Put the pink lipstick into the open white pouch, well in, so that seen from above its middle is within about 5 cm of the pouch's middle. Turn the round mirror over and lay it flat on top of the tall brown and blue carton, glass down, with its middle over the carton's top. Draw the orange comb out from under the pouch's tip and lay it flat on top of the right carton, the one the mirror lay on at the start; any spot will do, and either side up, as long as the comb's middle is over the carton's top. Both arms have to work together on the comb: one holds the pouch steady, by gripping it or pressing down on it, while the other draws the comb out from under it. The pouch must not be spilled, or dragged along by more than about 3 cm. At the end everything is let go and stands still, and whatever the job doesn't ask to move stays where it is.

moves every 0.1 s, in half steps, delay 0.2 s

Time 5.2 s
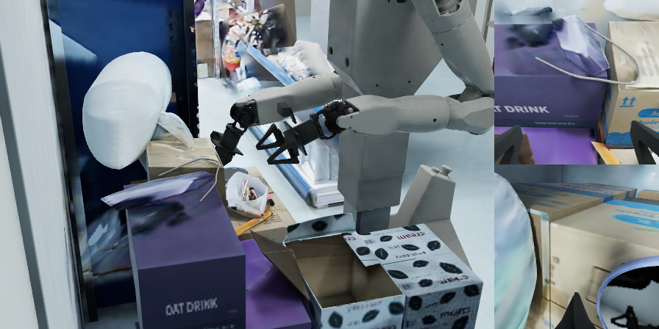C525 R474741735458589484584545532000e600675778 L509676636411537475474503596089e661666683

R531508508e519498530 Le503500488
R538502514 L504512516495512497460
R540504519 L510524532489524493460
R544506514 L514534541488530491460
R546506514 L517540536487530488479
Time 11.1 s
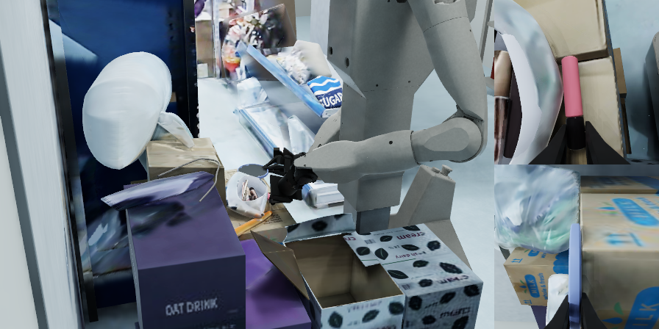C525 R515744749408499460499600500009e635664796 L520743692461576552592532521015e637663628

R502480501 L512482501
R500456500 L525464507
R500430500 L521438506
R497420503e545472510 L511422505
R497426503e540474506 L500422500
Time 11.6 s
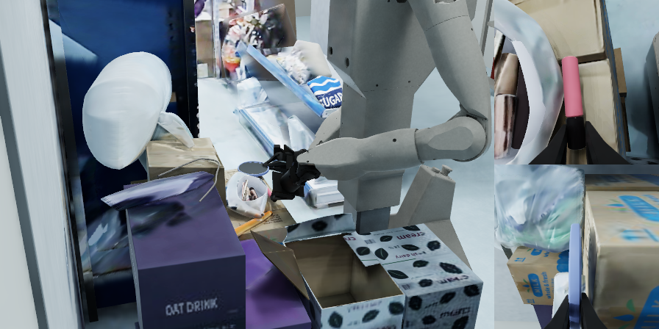C525 R516737748409501459501600500009e638661798 L522737692461576551592533522015e639661626

R497436505 L493426496
R501466498 L500460500
R500484500 L503488503
hold
hold
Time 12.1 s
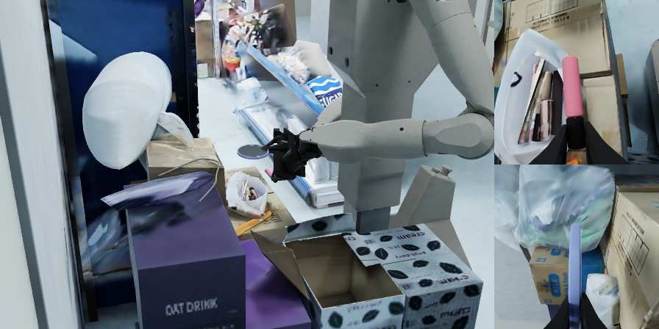C525 R515725748409499459499600500009e645657800 L521723691459576551591535521015e639659622

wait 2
R493478496515502506492 L475504493503502490490
R488458491529502514492 L446504484503504482490
R487444486531500517492 L415500475502504484504
R487448486527498514492 L398488473503502488500
R491462495522500512492 L422492483505504489500
R491458494524500513492 L439506488503502490490
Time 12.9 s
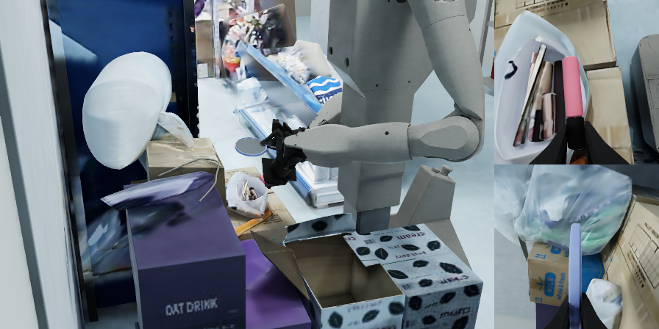C525 R513718746408501460492597521009e646656801 L512726688473580554596520518015e629661623

R488454491531500515492 L453520490503502490490
R492462490562498531492 L474536497502502492504
R497482497590498543492 L485540502
R499496502604500546492 L495526505502500501514
R499496504612500553492 L499510504502500501513
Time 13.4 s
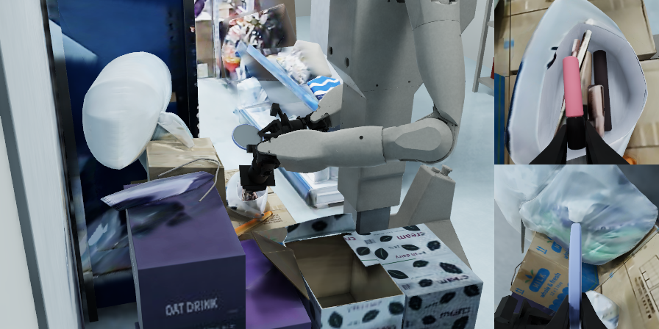C525 R511710744409500459474577559009e647655804 L502731685480580556598512517015e616664625

R499494502623500558492 L498500501499500502509
R500492500636498565492
R499490502650498573492e517500461 L503474490500490500500
R498488501665500581492e518500457 L510448480502478501500
R496472484647498577492e515500459 L516438471502472501500
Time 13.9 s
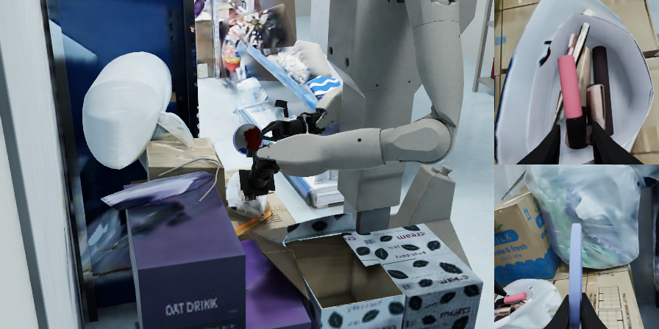C525 R511711744409502458460519590009e647655805 L502732685479580556597512520026e618664626

R494456467628498570492e512502462 L525448459500470500500
R491438450613496565492e510502463 L523466467502468501520
R490426435598496559492e507504467 L521484475502468499520
R485410426581496555492e501506471 L518494478503466497511
R484408419566496547492e496508478 L514494479505464497500
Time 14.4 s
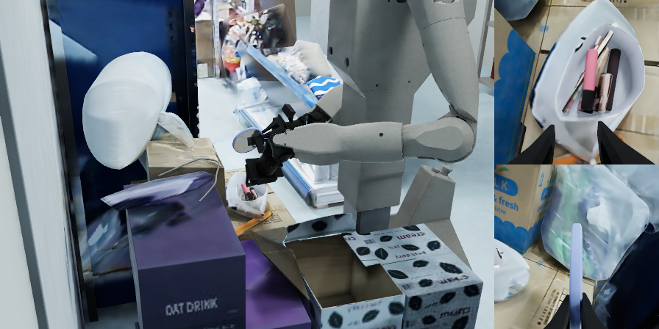C525 R511709741409503458461456581009e648655800 L505719675463579548588513547044e630663625

R481414423552496539492 L512494478504464499500
R483440456525498523492e481510507 L511500490502480501500e532506527
R488474491504502507492e477508531 L509504506502494499500e513504514
R494496509e475504545 L502500507e501502504
R498500508e474504549 L496496501e498500501
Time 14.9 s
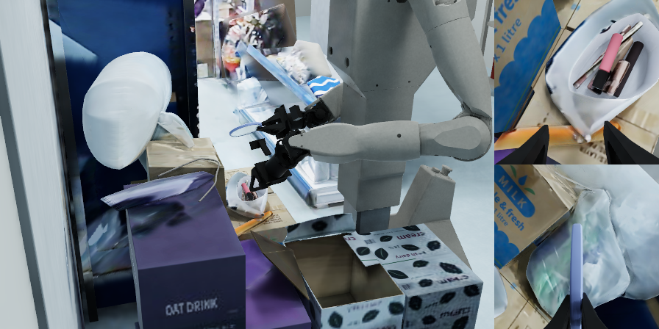C525 R509694726410496456474425560009e646656799 L508719671454579540575511565045e639664631

R494480482510498509492 L498496485502484501500
R493478480510498509492e475508522 L500496485502484501500e518504519
R492482490e471508532 L505500497502492501500e511502511
R497490497e467504545 L509506513e503500503
R492482490512498507492 L503498490500486500500
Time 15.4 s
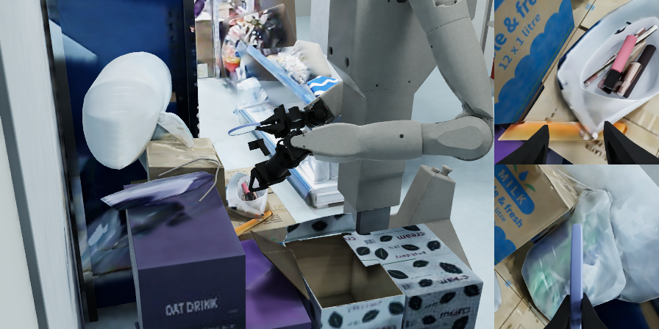C525 R509693724411496455475421556009e641658806 L507718668450578537570511571045e641664633

R493480488512498509492e469506529 L502498486500486500500e517506523
R494482490503500505492e469506531 L504500499502494501500e512504516
R499492498e467502539 L506504510e505502505
R494480484512500507492 L505500489502484499500
R493478488512500509492e466506526 L503500488502484499500e516504525
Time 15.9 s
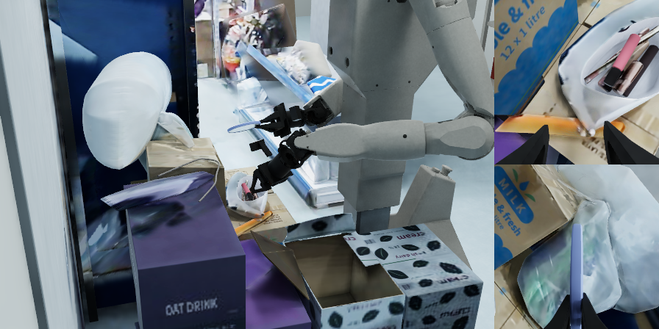C525 R508692721411497454476418552009e635659813 L507718667448578535565510575045e643665636

R494480492502500507492e463504531 L506502502502492501500e510502515
R491478479510498509492 L509502498502486499500
R491486487512500507492e462506525 L503498488500484500500e514506526
R483470477515500512492 L505498481502476501500
R481466462523498516492 L510500480504470499500
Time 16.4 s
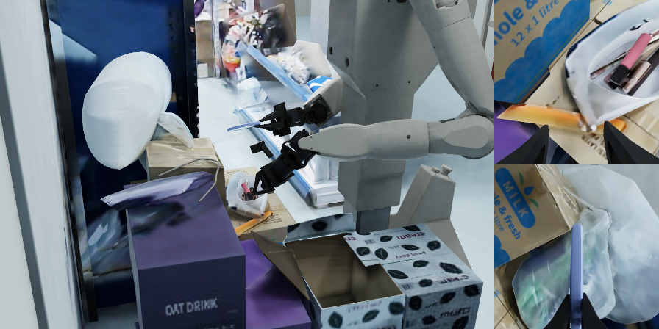C525 R507689718412496453481412543009e627661817 L507718662443578527554510584045e646666642

R475466456526498517492 L510500472504462499500
R460470454520498518492 L510500478504464499500
R451472450516496519492 L510498480506464500500
R463480467509498513492 L506498491504478499500e507510568
R458492470510500511492 L505500491504480499500e503508567
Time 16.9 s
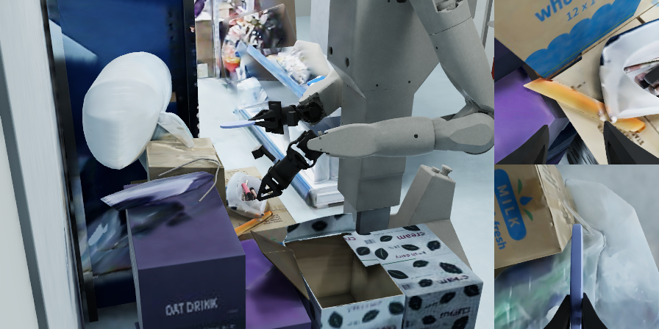C525 R500682706414494449493403525009e617665815 L509718654438578511527508596045e650668657

R454504463513498512492 L505498483502474501500
R456506463511498511492 L503496482502474501500
R452494471509500513492 L506498491504478499500
R457494474507500512492 L507500489504480499500
R464498472508498510492 L505498483502480501500
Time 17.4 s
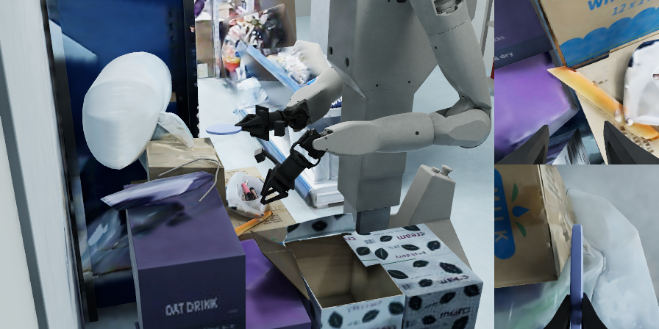C525 R490683698416492447501401515009e605670809 L510718650437578501508505599045e651670672

R470500480506498508492 L503498490502484501500
R482498489505500505492 L501498498502490501500e491502541
R486498492503500505492 L502498494502490501500e489500541
R489500489503500505492 L503498490502488501500
R487498488503500505492 L502498492502488501500
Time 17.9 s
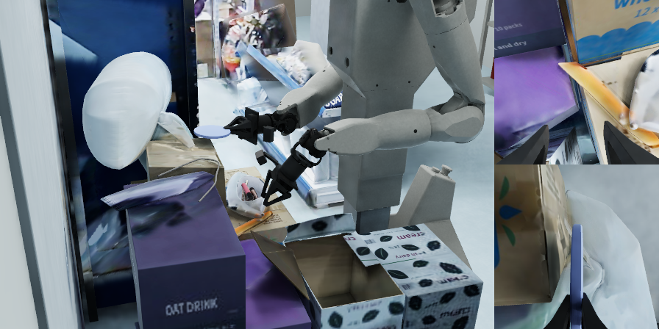C525 R483683693417490445505401510009e598672805 L511717646437578493495505600045e649670682

R488498493503500505492 L502500492500488500500
R488498493 L503500490501488498500
R489498493503500505492 L504500493502488499500
R491498494 L502498492502490501500
R495498497 L501498496
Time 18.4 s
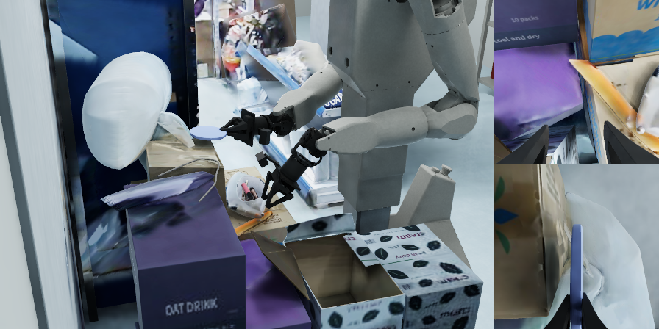C525 R480684691417490445508401507009e595673803 L512718644439578488485503599045e647670688

Le502500494
Le505500491
hold
hold
hold
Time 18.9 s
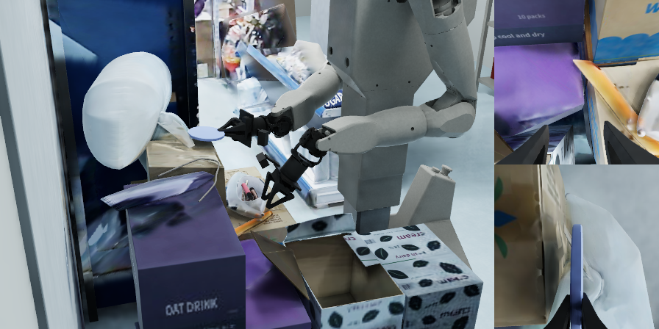C525 R480684690418489444508401507009e594673802 L512717644439578487482502598045e647670690

hold
hold
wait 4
R502514492
R500528484
R496536484
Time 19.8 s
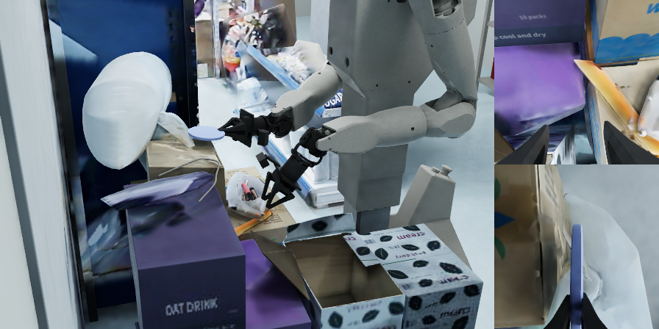C525 R480683690418488445510401507009e593673802 L512717644439578487482502598045e647670690

R491528487
R493510494499500502524
R495502497500498500524 Le503500490
R499500498500498500519 Le503500490
hold
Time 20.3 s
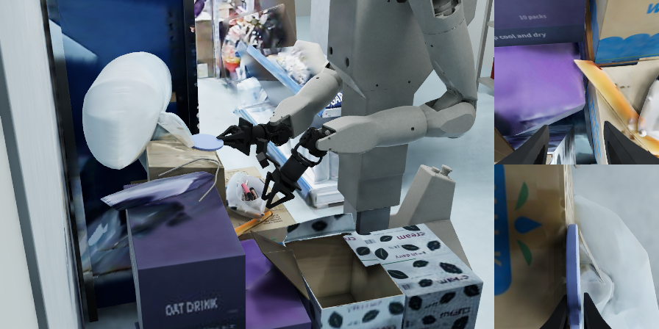C525 R479689688418488445510401507029e592674800 L512717644439578487482503598045e647670689

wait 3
R514504510
R526502517
R537506524
R538504527
R533514532498504483469 L497504503500492500500
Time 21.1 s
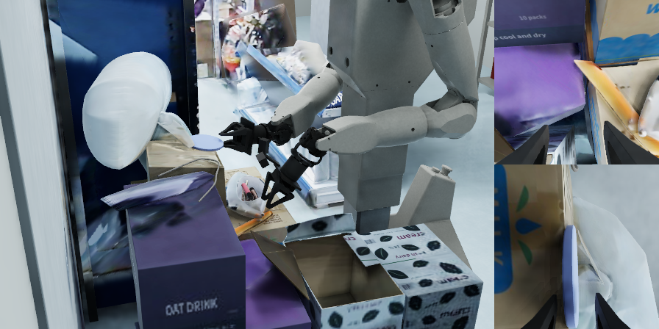C525 R482689689418488444510401507031e595673801 L512717644439578487483503598045e647670690

R528522534494506469469 L494508507500484500500
R526522536491508464483 L491510518504480501500e480498544
R529524532493508465500 L489510524504482501500e481498540
R528522534493506465500 L489512518504482499500
R528522534493506465500 L493512504501480498500
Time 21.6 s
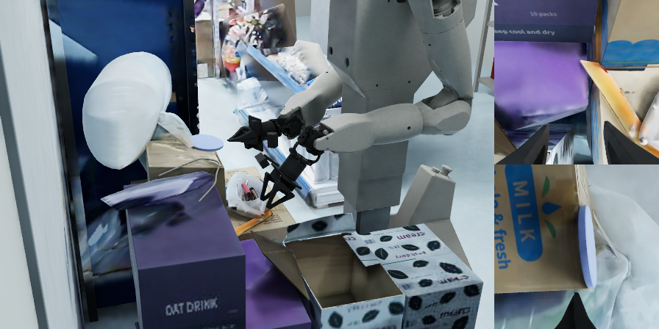C525 R488694697415505448487402512000e604671807 L511718646440578481472501596045e644670696

R528522536493508465500 L489512518504480501500e479496534
R528522536493508465500 L488512522504482501500e486498521
R520512520495504480500e522492510 L493508512504492501500e497502497
R518512519496504478500 L496508499498488499500
R509508513498502485500e511496505 L495506505500492500500e497502495
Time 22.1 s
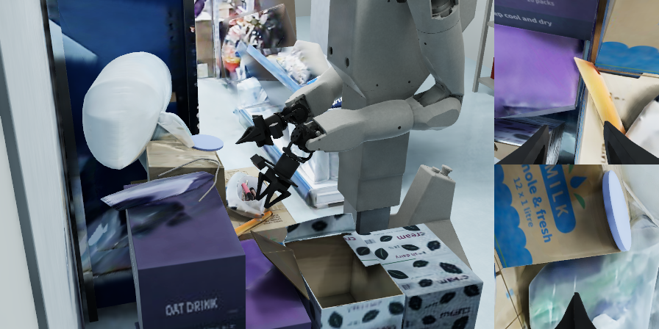C525 R494700705417526452460410519000e612669810 L510721648445579472457501590045e640669703

R504498509e507498504 L496504507e506504479
R511508513498504485500 L493506511504494501500
R511510513498504485500e512496503 L500506494498492499500e501504488
R512512518495504480500 L495508505500486500500e495502497
R510510511496502484500e510496501 L490506516503494503500e499504487
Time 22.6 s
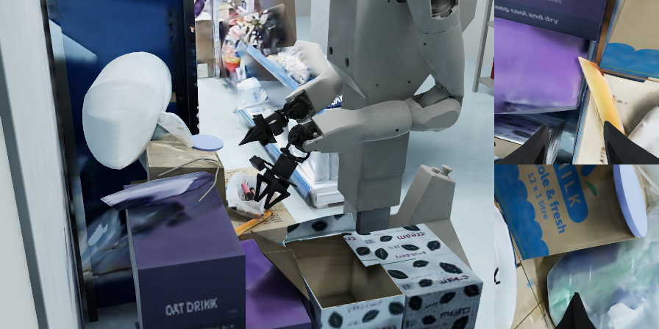C525 R496702708420536453449417522000e614668811 L510722647449579467449503586045e640670702

R504502507500502494500e506498500 L498504499e504504478
R508508510498504485500 L497506503500492500500
R508508508495504486500e508498500 L498506499498494499500e498504485
R507510512495506480500 L492510514502492501500e494504490
R509520513494506469500 L487514519502492501500
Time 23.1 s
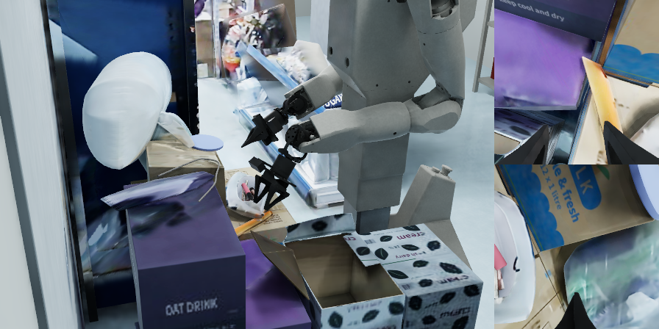C525 R497705711424545453440424525000e616667811 L509723649450579464444502582045e640670699

R506512510495504480500e506500491 L495512505498492499500e493504486
R499498504e505500495 L497506503e502506469
R503518503497504487500 L490512514502496501500
R503518503497504487500e500502492 L494510498498494499500e495506480
R500506500498502493500e499502496 L495506503e498506468
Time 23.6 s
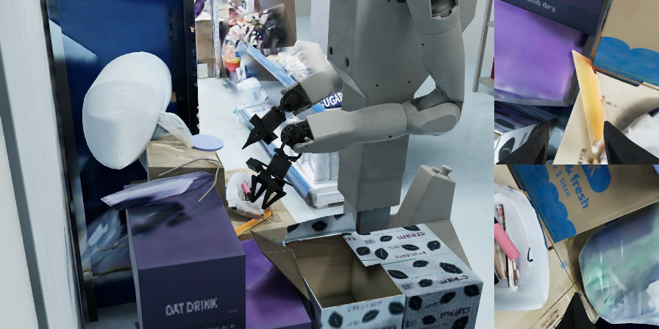C525 R498709712431555454429436529000e617667810 L507725653451579463440500580045e639671697

R501520504496502484500 L489512518502496501500
R501520504498502485500e496504491 L496512501498494499500e493504486
R489526503498506483500 L492516508500490500500
R491514495497504489500e490508483 L491510516e492504490
R494504492e492504490 L497506503e499504473
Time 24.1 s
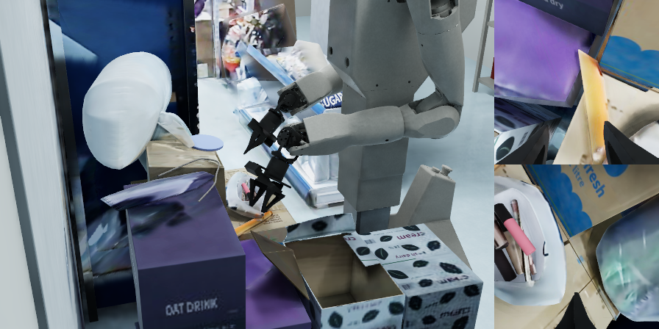C525 R499713714437562454423445532000e616668808 L505728655453579461436499576045e637672693

R493512496498502491500 L494510507500496500500
R495512497498502491500e490506489 L497508497e493504486
R488516497499502489500 L494510507500494500500
R490510497498502491500 L493508511
R495504497e496504491 L497504503e495502497
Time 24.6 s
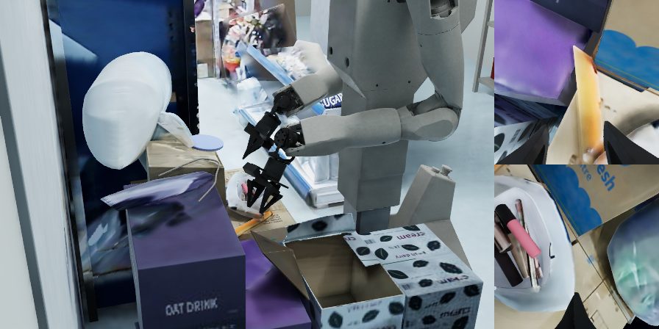C525 R497717712441566453419452534000e614669805 L504729657455579459433500574045e636673691

R494508498500502494500 L499504504
R498508499500502494500e496504491 L497504503e496502493
R495510497498502493500 L497506503500496500500e493500504
R494506498e496502493 L498504499e494502490
R495508497500502494500 L497506503
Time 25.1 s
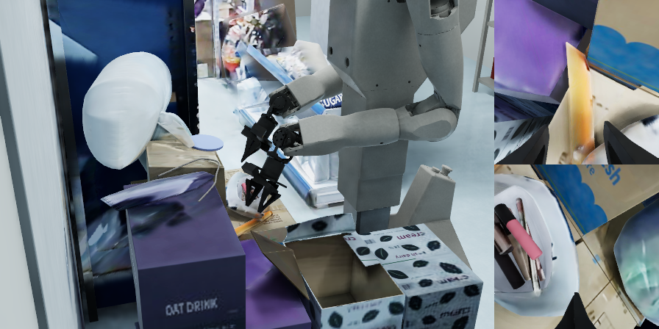C525 R497719712444569453417457536000e612670803 L504730658455579459432499573045e635673691

R495510497498502491500 L494504507
R495506497497502495500e494504492 L498504499e495502497
R492506498499502496500 L498506501500498500500e494500509
R496506499e495502495 L498504499e495502495
R495508497500502494500 L499506502500496500500
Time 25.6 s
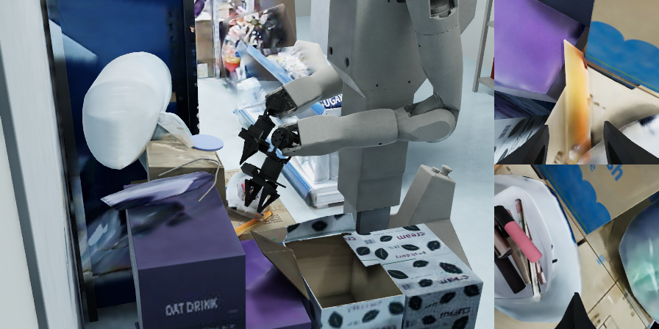C525 R496721711447571453415462537000e611671801 L503731659456580459431499572045e635673690

R496504499e496502493 Le496502491
R497506497499502496500 L498504501
R498504499 L498504499
Le497500510
Le497500510
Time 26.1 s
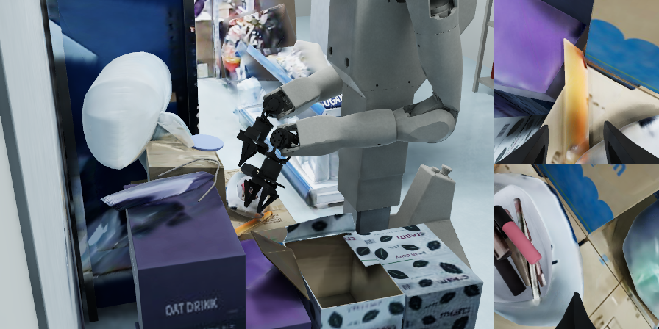C525 R495722711449572453415465538000e610671800 L503731659457580458430499571045e634673689

hold
L499502504
hold
hold
hold
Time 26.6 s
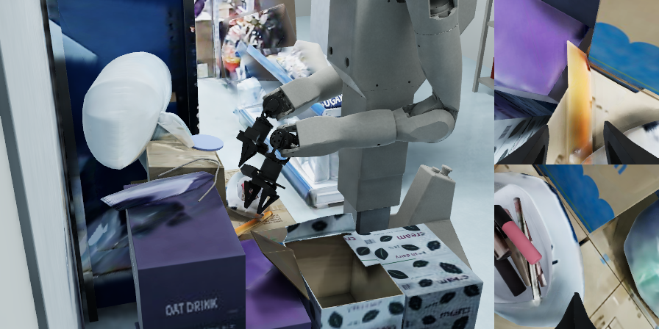C525 R495722710449573453415465538000e610672800 L503732658457579457429500570045e634673690

hold
hold
hold
R500512500 L491516494
R500526500 L483534487
R500534500 L480542482
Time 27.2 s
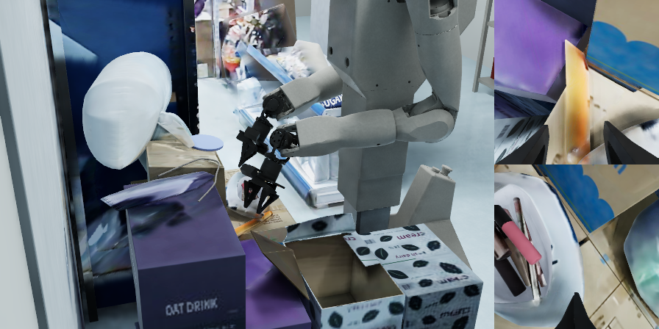C525 R495723711449573453414465538000e610672799 L503733659457580458429499571045e632673690

R500532500 L479536478e469504508
R500522500 L484530483e474502512
R498518499 L492528492
R500516500 L490526506
R500518500 L492524498
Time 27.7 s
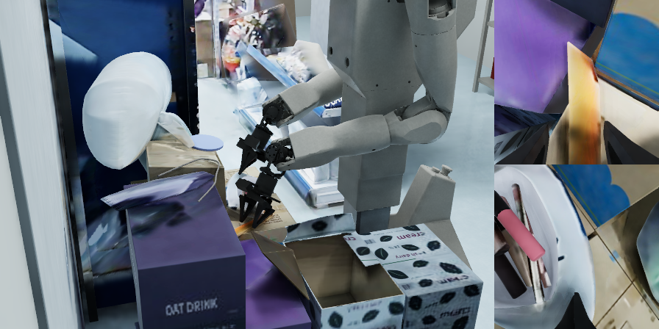C525 R495729711449573454415465538000e610672798 L499742655457579457429500571045e628674690

R504516501 L494516498500500500480
R504512501 L496512501502500501480
R504510499 L498510508506502500490
R504510499 L497510510506502502500
R506508502 L495508509506502502500
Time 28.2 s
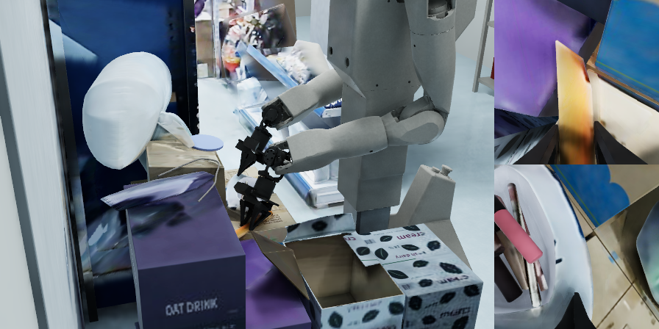C525 R494730711449572453415464539000e610672797 L499744653458578454428503570029e626674690

R506508502 L495508509506502502500
R504508501 L503500503506502502507
R504506501 L511492497506502502500
R504506501 L523492485
R504506501 L538496475
R502506501 L541488472498502499500
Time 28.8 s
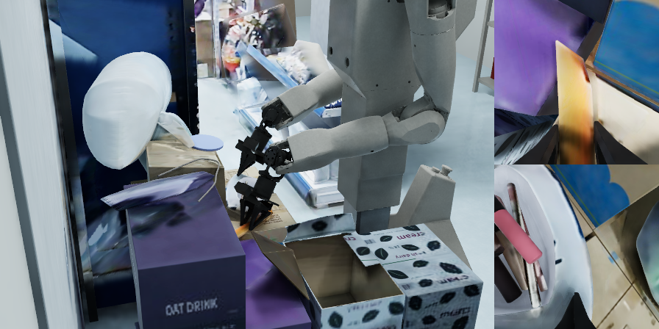C525 R494730710449572453415464539000e609672797 L500743654457580458429499570029e628674689

R504506501 L538476473498504499500
R504506501 L525452490500510500500
R504506501 L516432502500512500500e537492502
R502504501 L510440503499510502500e525494507
R502504501 L509444505499510502500
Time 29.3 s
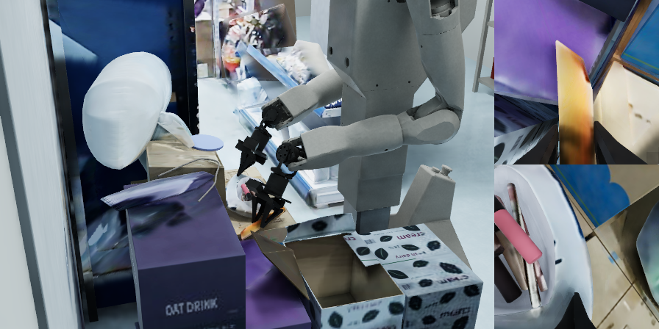C525 R494730710449572453415464539000e609672797 L508735650455580460433500575029e637673687

R504504501 L510442509500510500500
R504506501 L510458503500506500500
R505486505 L505478503500508500500
R504468509 L505492505500510500500
R506460510 L505492505498510499500
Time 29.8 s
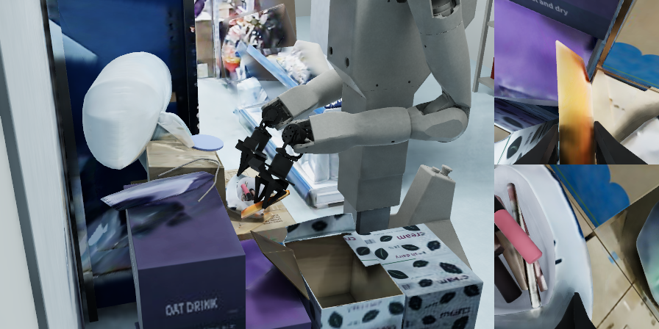C525 R494730710449572453415465539000e610672798 L508723652452579463439499579029e642672687

R502468507 L506494502
R498472506 L501494502500504500500
R497470505 L501494504500504500500
R497468505 L501494502500506500500
R495470505 L501494502
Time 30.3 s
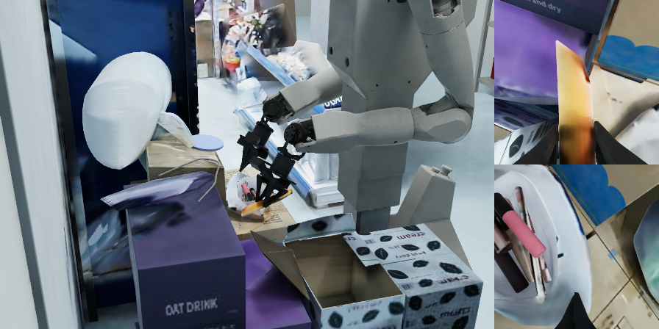C525 R496726712451573453414467538000e610671799 L509723653450580466443500582029e644672684

R497474505 L502494501498504499500
R498474508 L501494502
R498474508 L503494503500504500500
R497478505 L502496501
R495482503 L503498497
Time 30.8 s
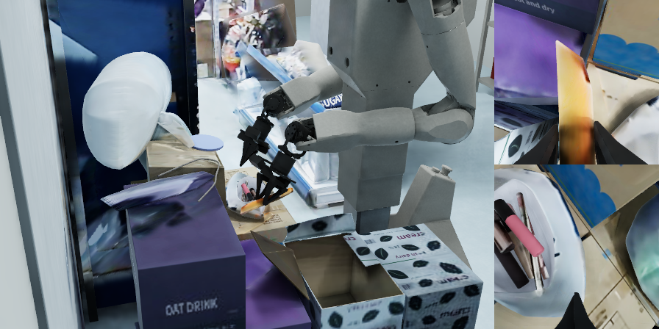C525 R496722713451573453414466539000e611671801 L509722654449580467446500584029e644672683

R496486501 L502498499
R496488501
R496488501
R496488501
R498490501
R498494501
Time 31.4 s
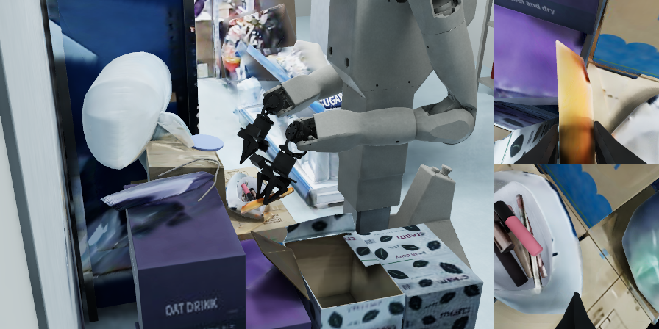C525 R496720713450573453414466538000e611671802 L509722654449580467446500584029e645672682

hold
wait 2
R499496527 L495498528500512500500
R498494553 L489498557500522500500
R496494576498502499540 L485498571499526502500
R498498578494506498540 L485496564498524501500
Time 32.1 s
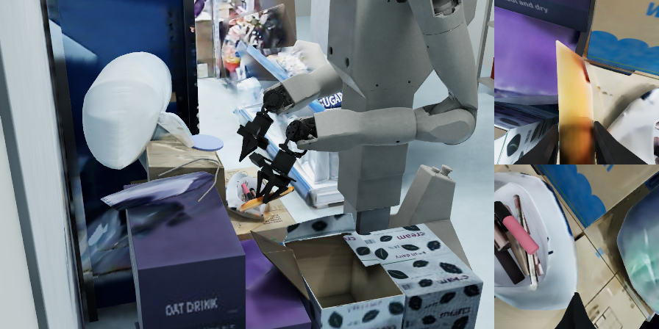C525 R495718717449572453415465539000e612670804 L509722661447580473453499588029e645671680

R500496568492506500540 L485494556498524501500
R502498563492508500540 L483494557498524501500
R499496564490510499540 L482496559498524501500
R497496565489510501533 L482496559498524501500e478504451
R494496569489510501516 L480496561500522500500e473506455
